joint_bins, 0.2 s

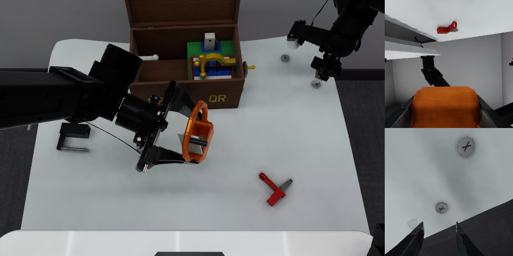R joints -2 130 99 -57 -1 -61, 438 -322 57, 1 2 -100, 85 -53 0, 39. L joints -29 106 56 -12 65 -115, 230 -19 158, -32 -88 -36, 93 -36 5, 72. Camera 5 2 691, 43 -2 -90, -5 -100 0

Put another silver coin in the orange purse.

128 128 128 128 128 128 116 128 128 128 128 128 128 178
